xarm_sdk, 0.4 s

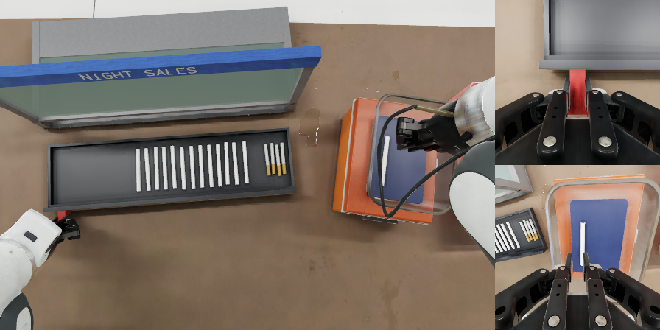R 576 -266 259, 2 13 -99, -17 -98 -13, 18. L 449 401 45, 34 3 -94, 8 -100 0, 18. Camera 446 18 877, 15 -2 -99, 0 -100 2
right.set_servo_cartesian([576.1, -266.0, 258.9, -172.5, 0.2, -10.1])
right.set_gripper_position(170)
left.set_servo_cartesian([449.2, 400.7, 44.5, 179.9, -20.0, 4.5])
left.set_gripper_position(170)

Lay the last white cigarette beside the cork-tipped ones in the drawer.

right.set_servo_cartesian([575.3, -267.4, 231.9, -172.8, 0.3, -9.9])
right.set_gripper_position(172)
left.set_servo_cartesian([449.0, 400.9, 44.4, 179.9, -20.0, 4.6])
left.set_gripper_position(0)
